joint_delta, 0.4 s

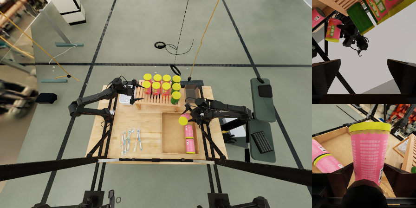R joints -11 36 32 -41 -25 -44, -31 -237 167, -28 72 -64, 77 57 30, 68. L joints 33 64 47 6 35 40, 110 104 319, -6 -99 -15, 83 -13 55, 79. Camera -287 -8 1014, 40 2 -91, 1 -100 -1

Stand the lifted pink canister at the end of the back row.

R500500500500500500490 L386707631578431524501
